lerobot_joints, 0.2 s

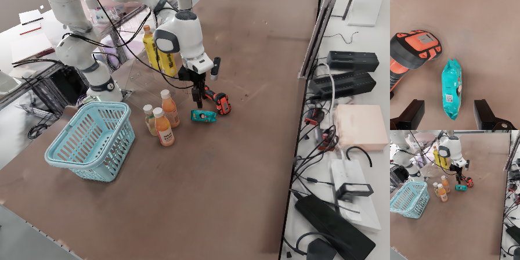R joints 11 13 -9 -125 4 141 -12, 577 19 123, 7 2 -100, 20 -98 0, 64. Camera 874 -607 718, -33 57 -75, 92 38 -11
{"j1.pos": 10.9, "j2.pos": 12.7, "j3.pos": -9.4, "j4.pos": -124.7, "j5.pos": 3.6, "j6.pos": 141.4, "j7.pos": -11.7, "grip.pos": 100}

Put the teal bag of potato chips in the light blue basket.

{"j1.pos": 10.9, "j2.pos": 13.4, "j3.pos": -9.3, "j4.pos": -125.0, "j5.pos": 3.9, "j6.pos": 142.4, "j7.pos": -11.9, "grip.pos": 99}
